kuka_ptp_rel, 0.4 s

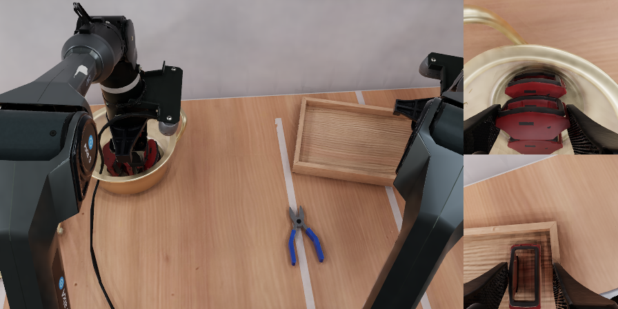R joints -38 120 -83 13 36 -23, 420 -395 41, 41 -11 -90, -32 -95 -4, 45. L joints -9 117 -88 -2 65 86, 400 103 57, 1 -4 -100, -100 3 -1, 62. Camera -133 -22 713, 61 -3 -79, -5 -100 0

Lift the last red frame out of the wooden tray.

R: PTP_REL {A1 -0.22, A2 0.01, A3 -0.04, A4 0.74, A5 0.08, A6 -0.24}
R: GRIP(38.2)
L: PTP_REL {A1 -0.01, A2 0.11, A3 -0.33, A4 0.15, A5 0.37, A6 -0.49}
L: GRIP(77.4)
